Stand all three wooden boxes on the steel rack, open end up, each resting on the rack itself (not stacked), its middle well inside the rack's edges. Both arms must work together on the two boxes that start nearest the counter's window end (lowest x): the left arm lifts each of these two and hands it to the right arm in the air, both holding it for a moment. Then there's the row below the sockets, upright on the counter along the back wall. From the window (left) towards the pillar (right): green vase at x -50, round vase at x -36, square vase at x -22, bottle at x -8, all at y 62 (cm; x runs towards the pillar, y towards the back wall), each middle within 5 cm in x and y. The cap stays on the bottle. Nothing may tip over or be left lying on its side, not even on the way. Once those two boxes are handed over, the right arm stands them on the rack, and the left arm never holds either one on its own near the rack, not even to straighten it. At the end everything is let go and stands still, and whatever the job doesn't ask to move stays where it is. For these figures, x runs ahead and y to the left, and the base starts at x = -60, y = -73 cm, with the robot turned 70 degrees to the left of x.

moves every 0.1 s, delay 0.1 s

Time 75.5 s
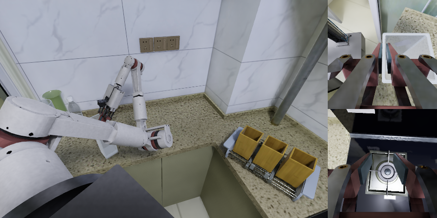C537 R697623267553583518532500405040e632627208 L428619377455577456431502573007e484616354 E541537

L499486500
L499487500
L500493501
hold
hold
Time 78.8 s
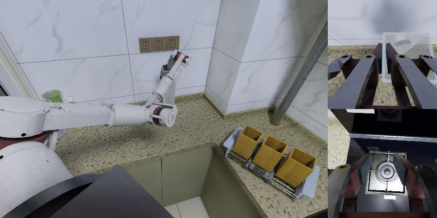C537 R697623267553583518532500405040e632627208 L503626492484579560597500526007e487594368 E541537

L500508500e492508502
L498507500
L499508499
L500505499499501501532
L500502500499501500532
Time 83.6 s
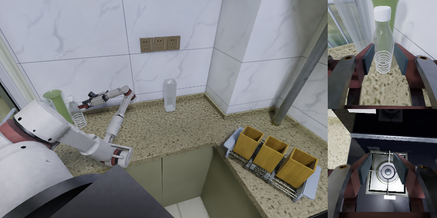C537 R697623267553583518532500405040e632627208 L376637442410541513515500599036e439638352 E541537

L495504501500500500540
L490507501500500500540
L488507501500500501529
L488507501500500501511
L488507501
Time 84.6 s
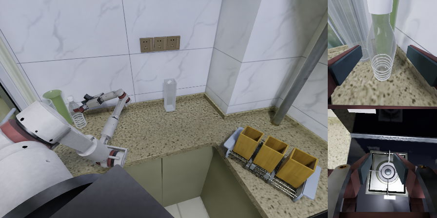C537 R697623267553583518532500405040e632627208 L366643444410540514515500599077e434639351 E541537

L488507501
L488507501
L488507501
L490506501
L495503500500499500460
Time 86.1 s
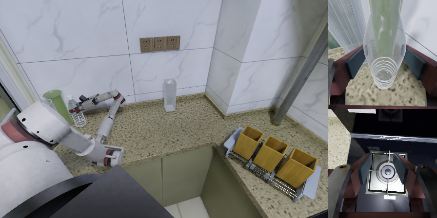C537 R697623267553583518532500405040e632627208 L360643444410541513514500599061e430638352 E541537

L500485500
L500485500
L499487501
L499493501
L500497500
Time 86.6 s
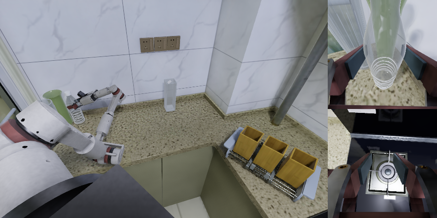C537 R697623267553583518532500405040e632627208 L360637444410541513514500599061e431637354 E541537

hold
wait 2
L508501505499502500490e503500500
L531504517498508500490e510502498
L562507530498516500490e520503496
L593509539497522499490e529504494
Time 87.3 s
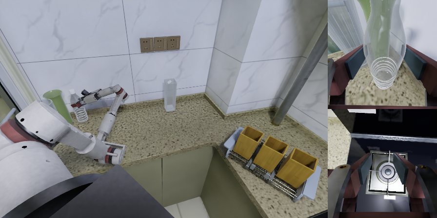C537 R697623267553583518532500405040e632627208 L378638454413542527531503595061e438637353 E541537

L620508542497526499490e536502494
L642504538498530499490e542501491
L657497528499533499490e545500489
L664490514500533499490e545497488
L660483500501531498490e544495488
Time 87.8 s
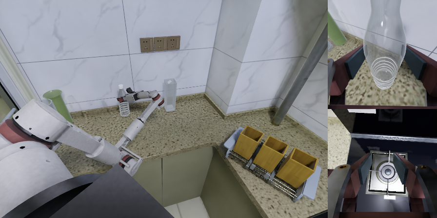C537 R697623267553583518532500405040e632627208 L450638468438544565574505567061e455637349 E541537

L647477489503529498490e539494488
L626475481503525498490e533494488
L593479479502518499490e525494491
L555486485502511499490e515496495
L520494495501504499490e505499498
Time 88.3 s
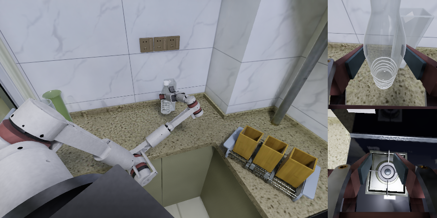C537 R697623266553583518532500405040e632627208 L510627460472542586595500531061e472634344 E541537

L503499499
hold
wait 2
L506499505501502500490e500498503
L523499516501506501490e501493511
L542501528502511502490e502486520
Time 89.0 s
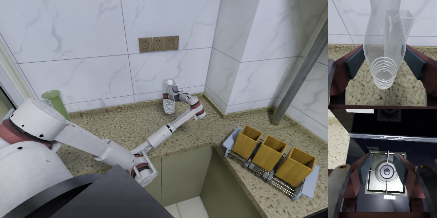C537 R697623267553583518532500405040e632627208 L514627463475542587596500527061e472632346 E541537

L556502538503515502490e502480527
L559506543502516502490e501475532
L556509545501516502490e500470535
L546513546500515502490e499468534
L532514545499512501490e498467532
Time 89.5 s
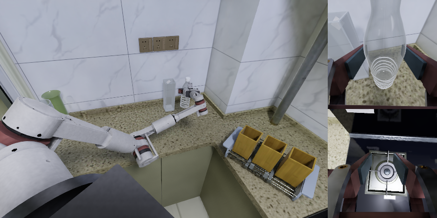C537 R697623267553583518532500405040e632627208 L547634487504539592600502495061e473618362 E541537

L518513542498509500490e497468529
L506510537498506499490e496472523
L499507529498504499490e497479517
L497503517e497487510
L498500506e499495504
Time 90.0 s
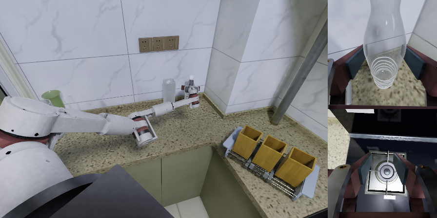C537 R697623267553583518532500405040e632627208 L550638502513542590599500486061e472607372 E541537

hold
hold
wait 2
L500506500
L500512500
L500514500
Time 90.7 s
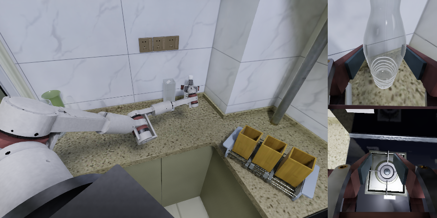C537 R697623267553583518532500405040e632627208 L549640503513542590599500486061e472606373 E541537

L500514499
L500514499
L500510499
L500508499
L501508500
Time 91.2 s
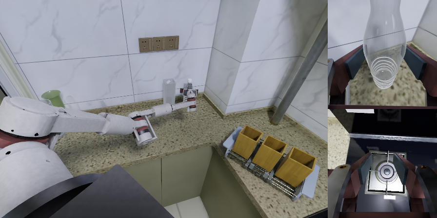C537 R697623267553583518532500405040e632627208 L549646503512542590599500486061e472607372 E541537

L501508500
L500506500
L499504500500500500518
L500501500500500500518
L500501500500500500515
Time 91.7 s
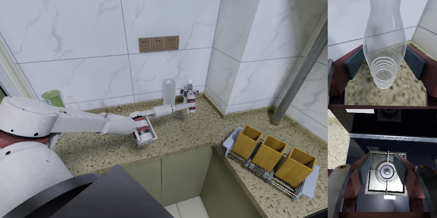C537 R697623267553583518532500405040e632627208 L549647503513541590599500486075e473607372 E541537

L500501499500500500505
hold
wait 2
L499497495
L498494490
L499493489
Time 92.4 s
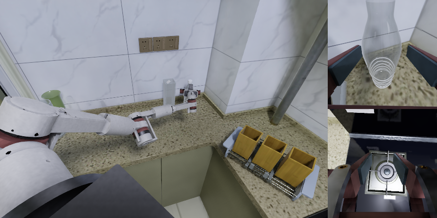C537 R697623267553583518532500405040e632627208 L551645500514540591599499485077e472608372 E541537

L498494489
L499493488
L498494488
L499493488
L500495492
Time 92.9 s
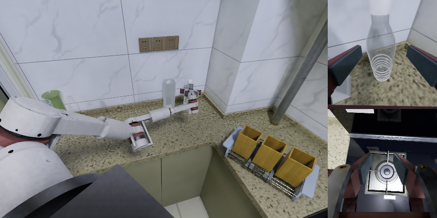C537 R697623267553583518532500405040e632627208 L550641494514540591599499485077e467614370 E541537

L499496493
L498494490
L498493488
L498494488
L498494489
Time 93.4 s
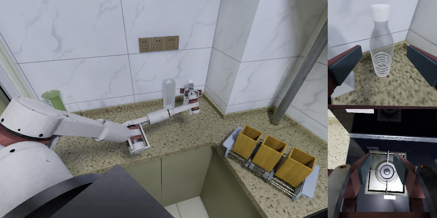C537 R697623267553583518532500405040e632627208 L549637488514540591599499485077e465617368 E541537

L499493489
L499493488
L499496492
L500500497
L500500500
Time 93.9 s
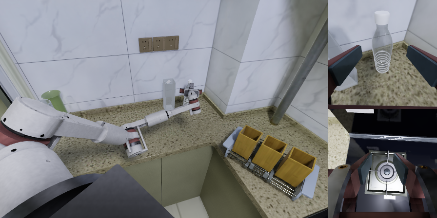C537 R697623267553583518532500405040e632627208 L548635485514540591599499486077e463620366 E541537

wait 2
L497499494500499500500e500504497
L488497481500495501500e500512490
L477494466499491501500e500519481
L468492456498489500500e500524475
L461493454498488500500e499525473
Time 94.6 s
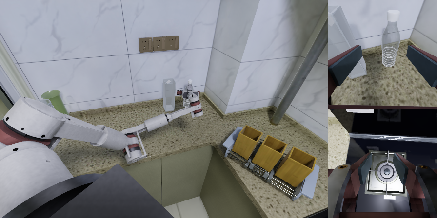C537 R697623267553583518532500405040e632627208 L537632472501542591600501498077e463625362 E541537

L463497460498489499500e498521476
L475499474498493499500e499513485
L491500489e500505494
L499501498
hold
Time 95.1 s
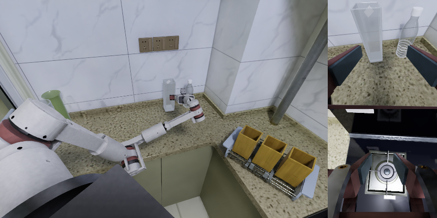C537 R697623267553583518532500405040e632627208 L526631460491544589600500509077e462632354 E541537

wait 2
L494500503500498500500e500500501
L477500509499495501500e495500502
L453500516498492501500e489501505
L431500522497488501500e483501506
L410499524496484502500e480500508
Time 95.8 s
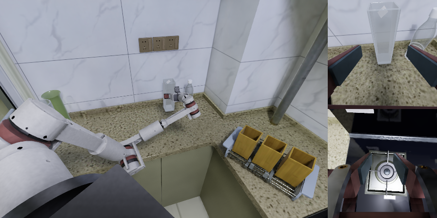C537 R697623267553583518532500405040e632627208 L508631467480546586598502521077e457632355 E541537

L393496522495481502500e476499510
L379494517495478501500e472498511
L369490508495476500500e469498510
L364488496495476499500e467497509
L361485484495475498500e465496509
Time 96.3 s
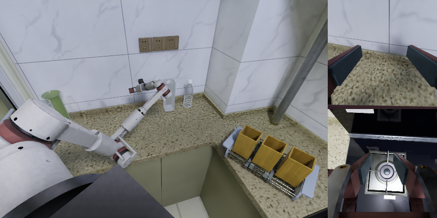C537 R697623267553583518532500405040e632627208 L441627473447554566581508558077e443631360 E541537

L364484472495475497500e465494509
L371482461496475495500e466493508
L381482451497475493500e467492507
L394482445498477492500e468491506
L407483441499479492500e470491505
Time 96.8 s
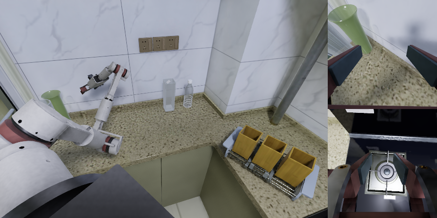C537 R697623267553583518532500405040e632627208 L374619451430565531547508588077e425628364 E541537

L422485441500481492500e473491503
L435487442501484492500e476491503
L448489447502486492500e478492502
L460493454503488492500e482492502
L471494464503491494500e486493502
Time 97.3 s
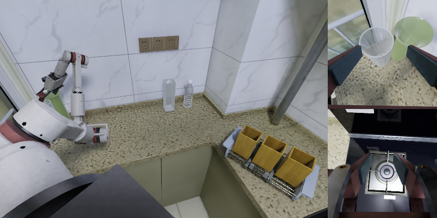C537 R697623267553583518532500405040e632627208 L341613421435575512520502598077e413623366 E541537

L481496474502494496500e490495501
L489498485501496498500e494497501
L496499494e498498501
hold
hold
